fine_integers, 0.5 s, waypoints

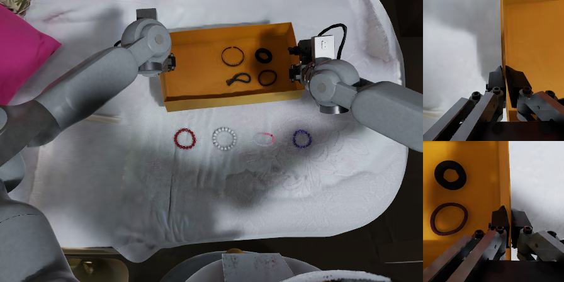R 622 -168 114, 55 4 -83, 8 -100 1, 5. L 616 198 113, 30 1 -95, 7 -100 1, 7. Camera 100 64 1099, 31 0 -95, 0 -100 0
62235,-16772,11370,-29914,-1305,-9015,546,61596,19830,11282,-31029,-1042,-4767,747

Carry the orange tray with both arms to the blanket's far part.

65127,-21086,7649,-30125,113,-8975,0,67372,15770,7767,-31029,16,-4655,0
